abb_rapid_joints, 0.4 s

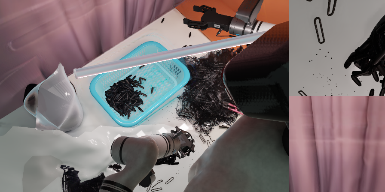R joints -12 120 -70 -74 -75 -47 80, 424 -317 147, 93 26 -26, 27 -96 -2, 62. L joints -17 -110 142 95 127 56 -310, 142 -43 23, -9 -58 -81, 99 -17 1, 13. Camera 68 206 789, 33 -28 -90, -66 -76 0
T_ROB_R: MoveAbsJ [-12.1,120.3,-70.3,-73.5,-75.3,-46.6,80.0], vmax, fine, tool0;
T_ROB_R: g_MoveTo 62.0;
T_ROB_L: MoveAbsJ [-16.7,-110.1,141.6,95.0,126.7,56.1,-309.6], vmax, fine, tool0;
T_ROB_L: g_MoveTo 13.4;

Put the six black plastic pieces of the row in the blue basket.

T_ROB_L: MoveAbsJ [-16.5,-110.3,142.0,93.2,126.3,54.8,-308.2], vmax, fine, tool0;
T_ROB_L: g_MoveTo 12.6;
